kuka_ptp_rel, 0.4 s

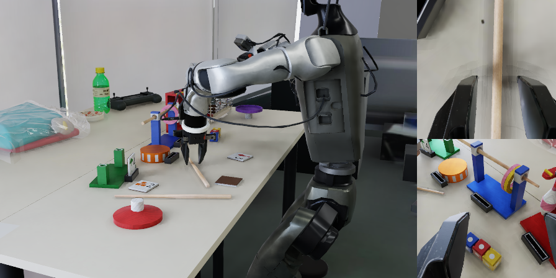R joints -25 -39 -33 -12 0 51 88, 307 -206 180, 60 72 -34, 77 -64 0, 52. L joints -73 56 -71 -3 -75 67 -6, 286 111 17, 14 -21 -97, -82 -57 0, 28. Camera -159 1178 400, 34 -90 -27, -93 -35 0

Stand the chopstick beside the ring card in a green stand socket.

R: GRIP(52.9)
L: PTP_REL {A1 0.29, A2 -0.43, A3 -0.33, A4 0.58, A5 0.55, A6 -0.54, A7 -0.18}
L: GRIP(28.4)
